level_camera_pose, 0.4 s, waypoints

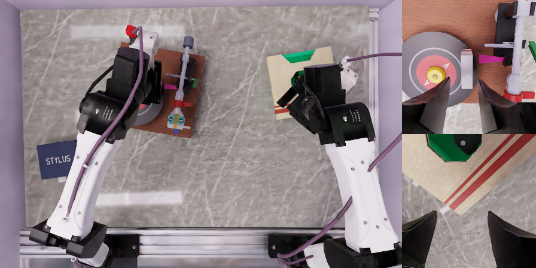R 246 709 66, 17 94 29, 78 6 -63, 69. L -138 687 124, 9 86 51, 99 -2 -15, 38. Camera 856, -1 100 0, 100 1 0
R561677266517594529578506437069 L465672281509586551599498485038

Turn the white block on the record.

R555669266511587549595505470070 L466673280507587549599500486038
